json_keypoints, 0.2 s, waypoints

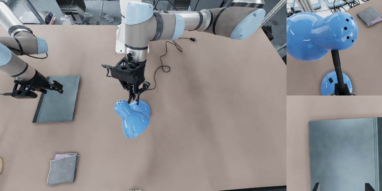R 482 -444 82, 0 5 -100, -3 -100 -5, 87. L 584 -5 226, 41 -9 -91, -43 -90 -10, 13. Camera 803 6 704, -42 7 -91, 6 100 5
{"right": {"points": [482.3, -449.2, 202.0, 483.2, -390.3, 84.6, 480.3, -497.2, 79.8]}, "left": {"points": [534.9, 6.7, 335.3, 576.7, -19.6, 224.7, 590.9, 10.4, 228.0]}}

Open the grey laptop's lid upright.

{"right": {"points": [476.5, -481.9, 208.2, 477.8, -409.6, 98.4, 475.0, -515.8, 81.1]}, "left": {"points": [533.9, 5.8, 331.6, 578.5, -14.4, 221.5, 587.0, 3.6, 223.5]}}
